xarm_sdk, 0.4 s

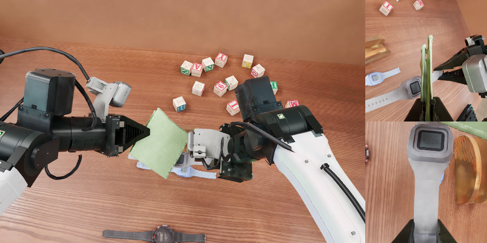R 305 -69 188, 9 44 -89, 99 4 12, 16. L 308 74 281, 37 -77 -52, -40 -64 66, 5. Camera 40 -17 805, 50 3 -87, 10 -99 2
right.set_servo_cartesian([305.2, -68.9, 187.8, 172.1, -25.5, 95.8])
right.set_gripper_position(153)
left.set_servo_cartesian([308.4, 73.8, 281.0, 128.4, -33.2, 2.3])
left.set_gripper_position(48)

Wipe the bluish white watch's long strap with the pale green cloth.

right.set_servo_cartesian([305.3, -69.2, 188.1, 172.1, -25.5, 95.8])
right.set_gripper_position(0)
left.set_servo_cartesian([314.9, 69.1, 254.4, 128.7, -33.5, 2.1])
left.set_gripper_position(0)
